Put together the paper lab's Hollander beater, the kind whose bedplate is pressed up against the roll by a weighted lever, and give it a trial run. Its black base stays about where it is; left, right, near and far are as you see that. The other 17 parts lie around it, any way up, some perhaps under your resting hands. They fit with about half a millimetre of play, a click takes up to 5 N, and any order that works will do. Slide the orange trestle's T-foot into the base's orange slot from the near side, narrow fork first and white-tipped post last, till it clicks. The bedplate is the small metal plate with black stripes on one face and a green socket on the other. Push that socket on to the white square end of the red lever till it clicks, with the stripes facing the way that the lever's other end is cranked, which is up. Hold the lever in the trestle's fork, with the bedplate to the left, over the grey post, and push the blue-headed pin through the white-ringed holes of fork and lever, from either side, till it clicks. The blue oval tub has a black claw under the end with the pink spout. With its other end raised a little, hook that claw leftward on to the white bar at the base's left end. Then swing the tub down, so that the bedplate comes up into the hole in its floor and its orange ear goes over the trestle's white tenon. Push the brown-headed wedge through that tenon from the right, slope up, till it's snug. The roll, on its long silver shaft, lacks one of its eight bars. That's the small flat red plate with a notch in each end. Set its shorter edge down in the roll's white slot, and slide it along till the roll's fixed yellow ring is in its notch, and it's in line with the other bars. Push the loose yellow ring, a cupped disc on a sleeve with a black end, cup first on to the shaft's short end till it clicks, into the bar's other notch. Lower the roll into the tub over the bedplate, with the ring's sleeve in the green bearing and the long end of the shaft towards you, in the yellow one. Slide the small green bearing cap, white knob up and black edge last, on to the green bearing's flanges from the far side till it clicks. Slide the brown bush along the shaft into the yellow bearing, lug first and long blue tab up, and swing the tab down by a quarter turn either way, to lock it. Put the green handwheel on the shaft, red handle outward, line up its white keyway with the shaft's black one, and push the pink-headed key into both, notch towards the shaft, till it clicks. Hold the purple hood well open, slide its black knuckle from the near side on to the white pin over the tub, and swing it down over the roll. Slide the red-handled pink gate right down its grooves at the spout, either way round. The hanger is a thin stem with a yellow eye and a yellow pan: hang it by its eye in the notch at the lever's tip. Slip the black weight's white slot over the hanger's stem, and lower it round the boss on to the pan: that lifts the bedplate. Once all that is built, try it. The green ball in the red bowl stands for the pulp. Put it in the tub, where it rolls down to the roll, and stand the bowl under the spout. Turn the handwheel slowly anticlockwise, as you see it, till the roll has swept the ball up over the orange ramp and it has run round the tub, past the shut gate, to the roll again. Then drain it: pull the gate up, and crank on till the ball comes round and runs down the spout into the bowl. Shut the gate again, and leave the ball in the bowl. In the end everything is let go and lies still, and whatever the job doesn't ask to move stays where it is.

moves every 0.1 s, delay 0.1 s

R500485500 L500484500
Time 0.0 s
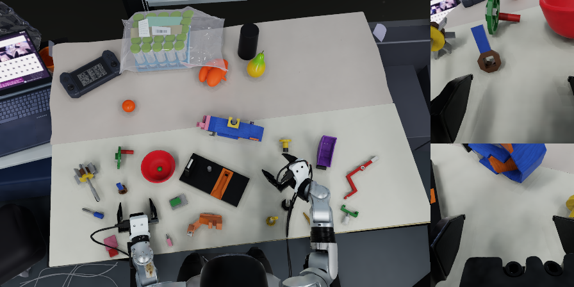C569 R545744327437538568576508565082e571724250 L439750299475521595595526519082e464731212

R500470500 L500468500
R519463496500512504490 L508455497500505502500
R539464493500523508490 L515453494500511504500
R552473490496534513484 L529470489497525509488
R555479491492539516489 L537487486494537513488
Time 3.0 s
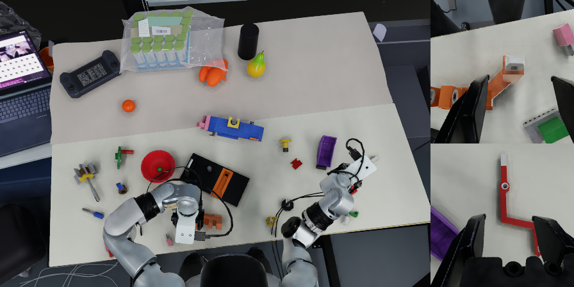C569 R604735316560571538553500415043e556718270 L481742276493594466401497511053e446693272

L503495505
L502496505
L503495506
L503495506
L503496504
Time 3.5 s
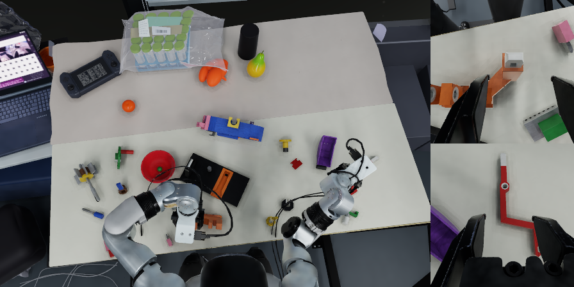C569 R604735316560571538553500415043e556718270 L482742277494594467401498510053e446691272

L501498502
hold
hold
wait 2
L501508498500500499482
L502515496500501498482
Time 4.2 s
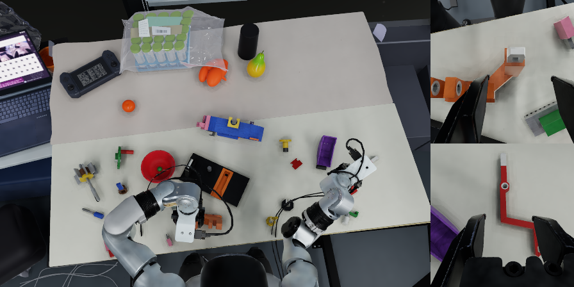C569 R604735316560571538553500415043e556718270 L482742277496595468400499510044e446691272

L501518496501502499490
L501513497e502497502
L501511498e503493503
L498512496
L497513494
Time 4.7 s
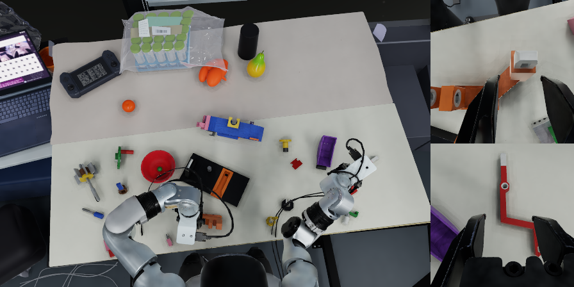C569 R604735316560571538553500415043e556718270 L483747276497595469401501511034e446691272

L498512496
L499511496
L500508497e502497502
L499507497e502495502
L498507497
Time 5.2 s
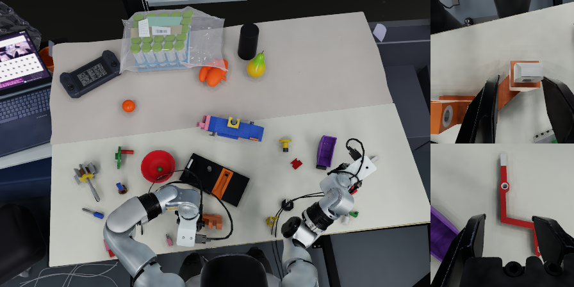C569 R604735316560571538553500415043e556718270 L483750276497595469401501511034e447692273

L498507496499501500466
L499504498499501500466
L499503497499501500481
L499503497499500501483
L499503497499500501483
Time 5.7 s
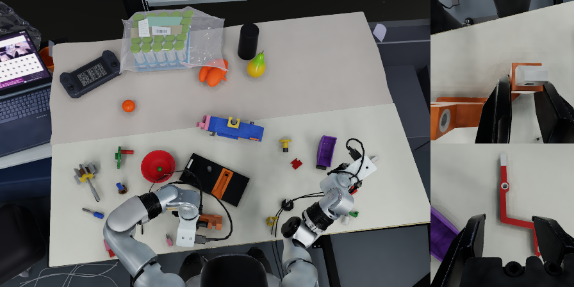C569 R604735316560571538553500415043e556718270 L483751276498595469401501512018e447691273

L499503497499500501483
L499503497
L499503497
L499503497
L499503497
L499496498
L500489499500500500490
L506477500500491495490
L513470500500482490490
L518473500496470488490
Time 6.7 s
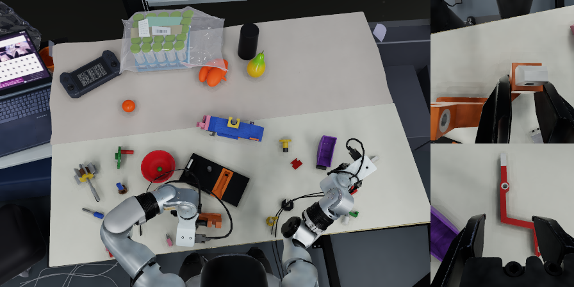C569 R604735316560571538553500415043e556718270 L483745276505595470400505501018e445688271

L521480499492463487490
L519488500487458488490
L518493500484458489490
L517497500480459491490
L517500501479460491490
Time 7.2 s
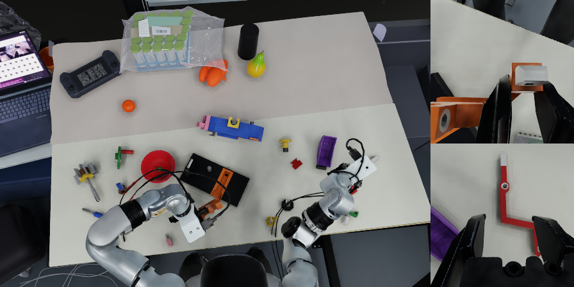C569 R604735316560571538553500415043e556718270 L491739276540586468420515442018e439686265

L516506501477462492490
L516510500477465493490
L513511502483476495490
L510511504490486497490
L505509504496494499490
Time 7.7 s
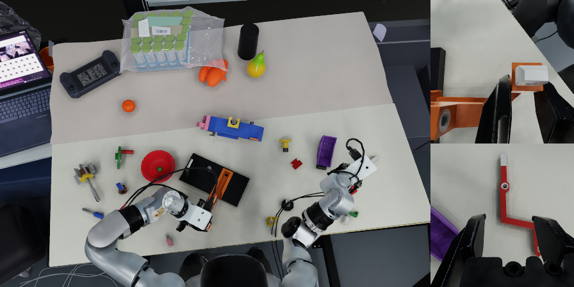C569 R604735316560571538553500415043e556718270 L497743277562572469455500411018e438689264

L503506503498498500490
L501503501
L501502500
hold
L501500498
